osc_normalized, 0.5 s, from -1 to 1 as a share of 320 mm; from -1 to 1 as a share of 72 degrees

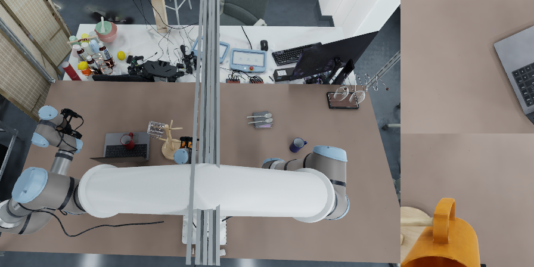R 388 82 132, 42 -13 -90, -8 -99 10, 7. L 437 788 237, 4 6 -100, -33 -94 -7, 88. Camera -171 -4 1634, 41 2 -91, 2 -100 -1

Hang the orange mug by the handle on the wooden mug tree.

[0.010, 0.081, -0.039, 0.000, 0.000, 0.000, 1.00, 0.000, 0.000, 0.000, 0.000, 0.000, 0.000, -1.00]
